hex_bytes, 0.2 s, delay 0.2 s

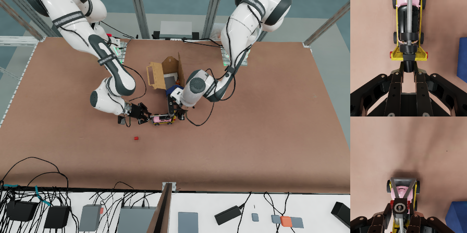R -159 829 278, 53 85 4, -10 1 99, 32. L 21 830 296, -22 98 -1, -11 -1 99, 20. Camera 932, 1 95 32, 100 -1 0

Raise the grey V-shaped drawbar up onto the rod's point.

7FD802802800800800FFF8017FE805800800800FFE
